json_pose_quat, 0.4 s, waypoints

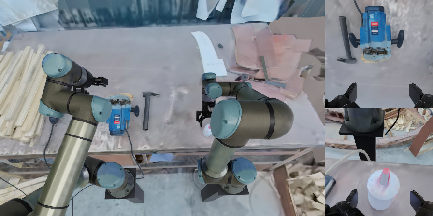R 299 -219 74, -57 -4 -82, -7 100 0, 88. L 366 366 422, 47 -1 -88, 1 100 0, 88. Camera -188 49 1080, 53 1 -85, -3 -100 -3
{"right": {"position": [0.299, -0.219, 0.074], "rotation": [0.302, 0.036, -0.953, 0.010], "gripper": 0.088}, "left": {"position": [0.366, 0.366, 0.422], "rotation": [0.244, 0.007, 0.970, -0.003], "gripper": 0.088}}

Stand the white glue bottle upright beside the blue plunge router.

{"right": {"position": [0.280, -0.221, 0.046], "rotation": [0.302, 0.037, -0.952, 0.010]}}
